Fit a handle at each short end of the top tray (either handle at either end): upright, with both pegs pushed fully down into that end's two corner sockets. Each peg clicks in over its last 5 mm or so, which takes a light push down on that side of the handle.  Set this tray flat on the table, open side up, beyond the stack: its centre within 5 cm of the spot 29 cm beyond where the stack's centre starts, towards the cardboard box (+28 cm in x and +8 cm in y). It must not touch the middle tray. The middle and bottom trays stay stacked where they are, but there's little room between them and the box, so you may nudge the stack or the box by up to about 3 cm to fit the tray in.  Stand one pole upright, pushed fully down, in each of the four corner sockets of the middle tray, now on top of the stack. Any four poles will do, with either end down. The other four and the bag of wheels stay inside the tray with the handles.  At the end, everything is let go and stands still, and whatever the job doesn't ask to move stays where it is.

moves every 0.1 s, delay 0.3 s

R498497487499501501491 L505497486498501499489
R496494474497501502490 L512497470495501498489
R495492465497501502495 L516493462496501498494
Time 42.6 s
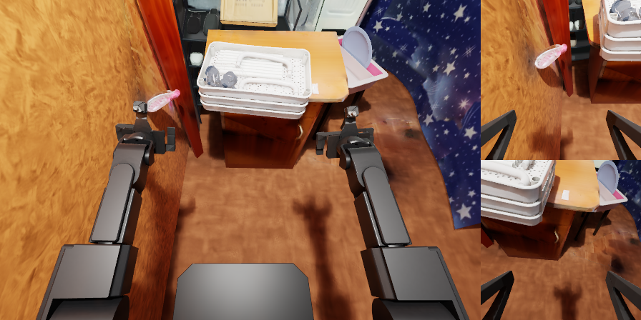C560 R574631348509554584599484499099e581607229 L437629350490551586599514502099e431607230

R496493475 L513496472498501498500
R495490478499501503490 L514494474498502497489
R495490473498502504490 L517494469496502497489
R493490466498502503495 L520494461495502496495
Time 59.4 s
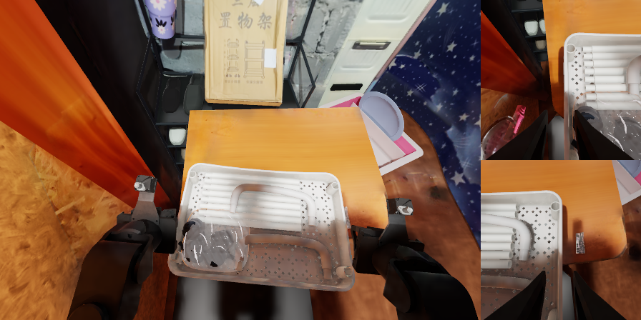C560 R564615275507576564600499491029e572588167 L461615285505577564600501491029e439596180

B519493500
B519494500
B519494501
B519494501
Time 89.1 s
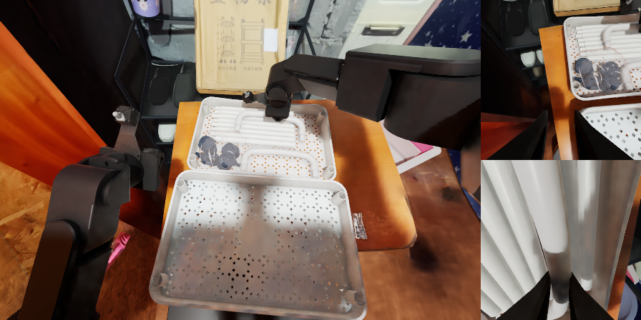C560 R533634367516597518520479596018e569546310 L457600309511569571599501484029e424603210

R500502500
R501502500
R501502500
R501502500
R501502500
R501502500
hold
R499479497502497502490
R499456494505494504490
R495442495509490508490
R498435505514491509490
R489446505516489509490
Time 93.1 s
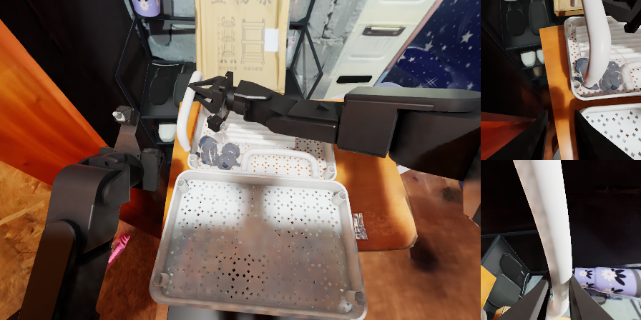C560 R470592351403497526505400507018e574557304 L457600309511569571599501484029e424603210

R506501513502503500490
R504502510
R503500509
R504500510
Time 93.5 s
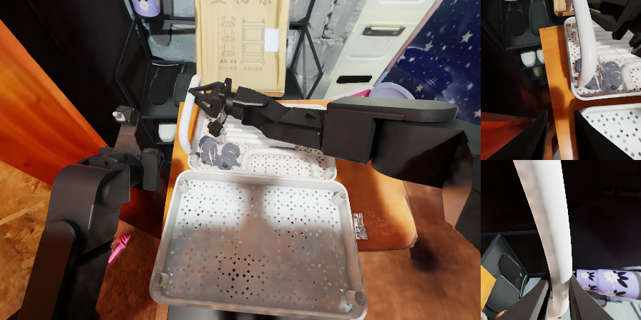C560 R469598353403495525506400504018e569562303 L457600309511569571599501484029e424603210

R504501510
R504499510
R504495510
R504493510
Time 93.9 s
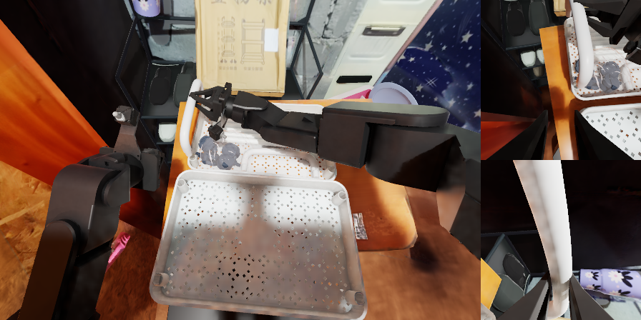C560 R469601353403495525506400504018e567563303 L457600309511569571599501484029e424603210

R504492510
R504492510
R504492510
R504493509
R503495507
R503496506
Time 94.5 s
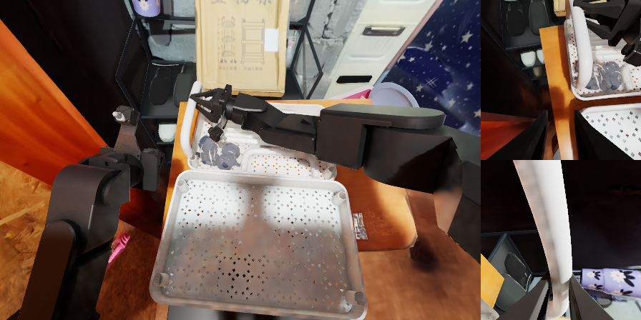C560 R469602354404495526506400504018e566564302 L457600309511569571599501484029e424603210

R502497504
R502500502
R502501501
R502501501
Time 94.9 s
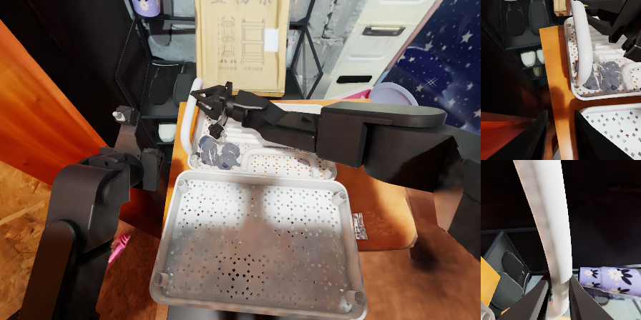C560 R469600355404495526506400503018e566563303 L457600309511569571599501484029e424603210

hold
R501503504498500500490
R500506507496500500490
R501511508497502500490
R497512502
R494513496
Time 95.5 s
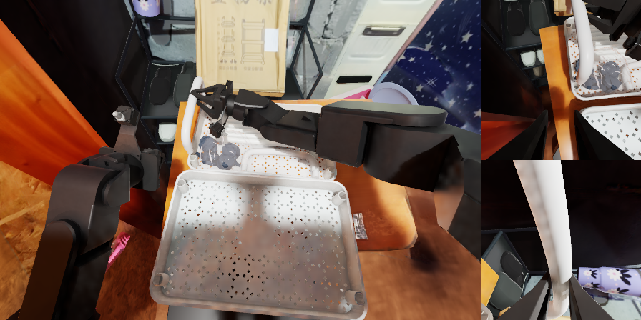C560 R470600356404495526506400504018e566563303 L457600309511569571599501484029e424603210

R494512495
R496514495
R496513495
R495513495
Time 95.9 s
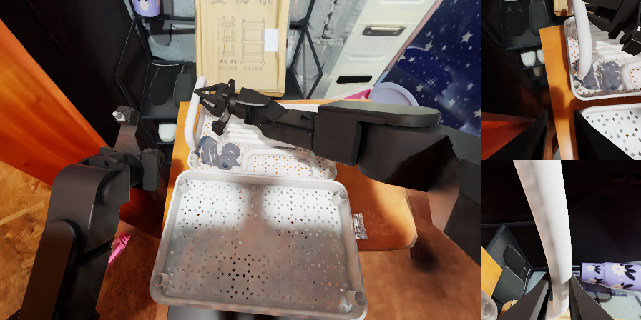C560 R471603359404496528505400504018e564564303 L457600309511569571599501484029e424603210

R495514495
R495512495
R496510496
R496507495
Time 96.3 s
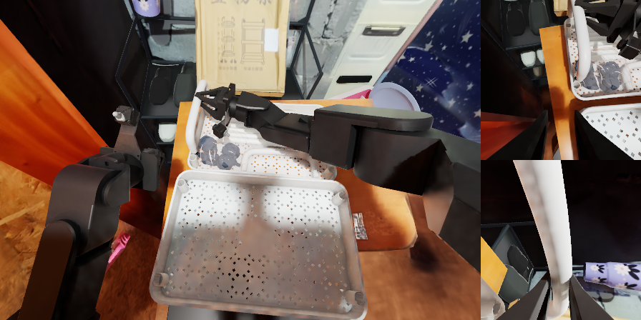C560 R471606358404496527505400504018e563565302 L457600309511569571599501484029e424603210

R495505495
R494505494
R494505494
R494505494
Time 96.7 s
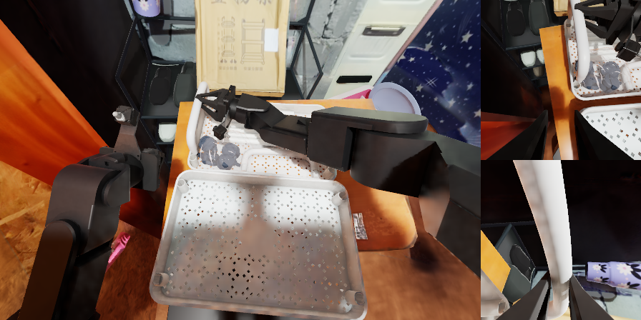C560 R471607359404497528505400504018e561566301 L457600309511569571599501484029e424603210

R496505495
R498503498
hold
hold
hold
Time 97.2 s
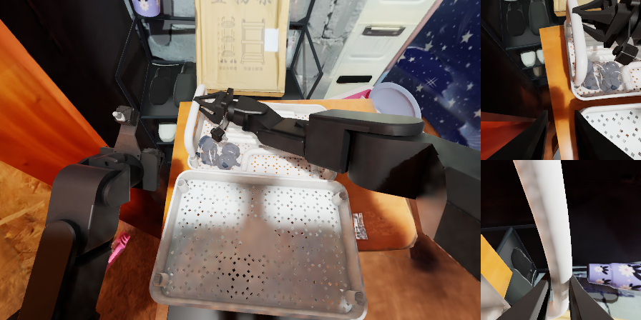C560 R470608357404496527506400505018e561567301 L457600309511569571599501484029e424603210

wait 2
R499489499
R498477498
R498477495501497501490
R508488502502498500490
R511507504
R511513504
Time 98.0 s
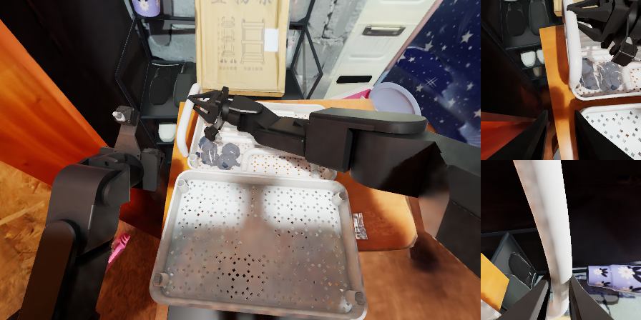C560 R466603356404495528508401508018e562566302 L457600309511569571599501484029e424603210

R510516505
R507514502
R504511501
R500509499
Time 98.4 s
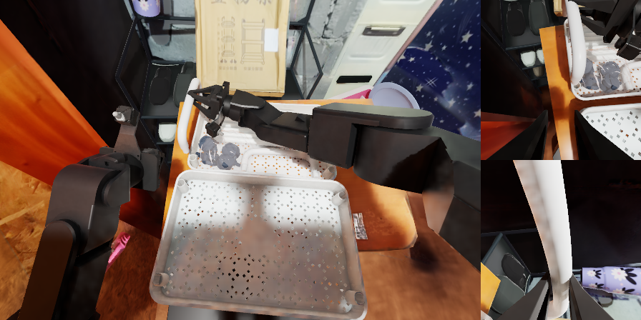C560 R469603357404494527508400506018e562565302 L457600309511569571599501484029e424603210

R500511499
R499512498
R500510499
R500506500
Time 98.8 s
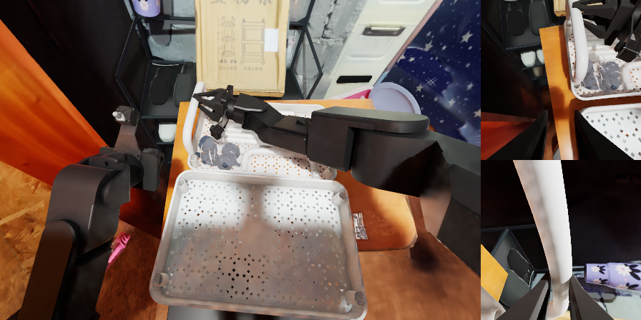C560 R470606357404495527507400506018e561566301 L457600309511569571599501484029e424603210

R500503499
R500502499
R500502499
R500502499
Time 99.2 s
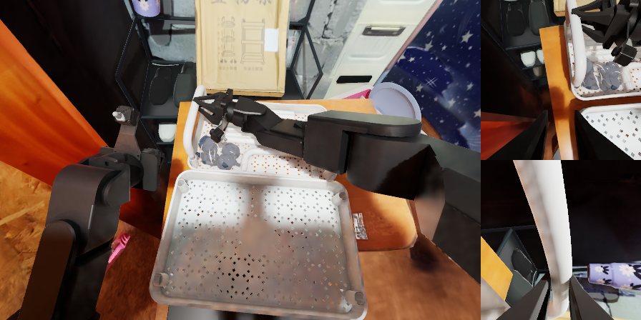C560 R470608357404495527507400506018e560567301 L457600309511569571599501484029e424603210

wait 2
R500505499
R501508499
R500511499
R500511499
R500510500
R500509500
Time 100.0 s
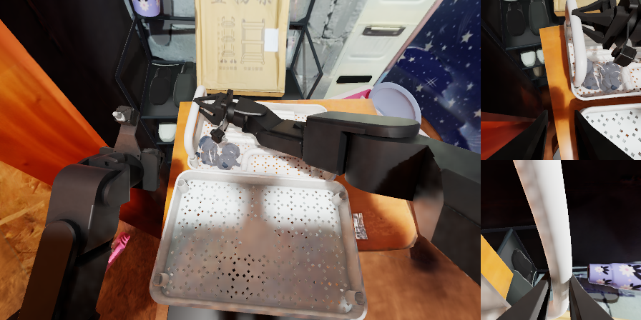C560 R470610357404495527507400506018e559568300 L457600309511569571599501484029e424603210

R500507500
R500504500
R500502500
hold
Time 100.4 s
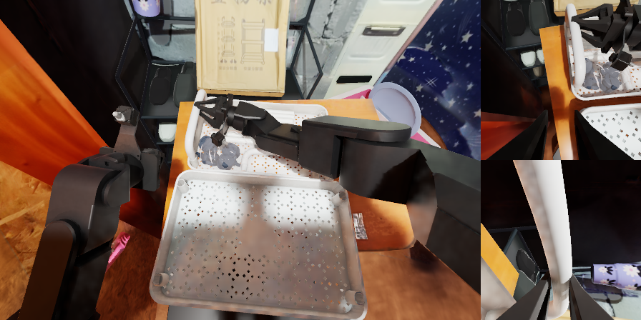C560 R470612357404496527506400506018e557569300 L457600309511569571599501484029e424603210

hold
hold
R499502499
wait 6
R500505500
R500508500
R500510501
R501509501
